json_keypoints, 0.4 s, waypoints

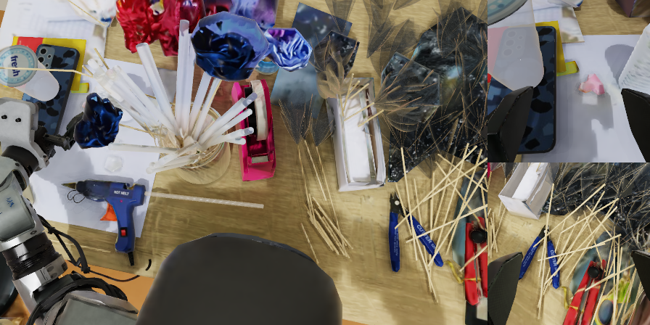R 179 -333 185, 67 45 -58, 54 -84 -3, 82. L 261 371 66, 87 -1 -50, -1 -100 0, 70. Camera 108 21 708, 21 5 -98, 23 -97 0
{"right": {"points": [97.9, -387.2, 255.3, 151.2, -289.9, 186.8, 206.2, -375.5, 183.8]}, "left": {"points": [156.7, 372.2, 126.3, 260.0, 325.9, 66.2, 261.1, 415.8, 66.1]}}

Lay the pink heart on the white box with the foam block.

{"right": {"points": [97.9, -387.1, 255.4, 151.2, -289.8, 186.9, 206.3, -375.4, 183.9]}, "left": {"points": [157.0, 379.1, 128.3, 252.3, 322.9, 64.7, 263.0, 409.3, 64.0]}}
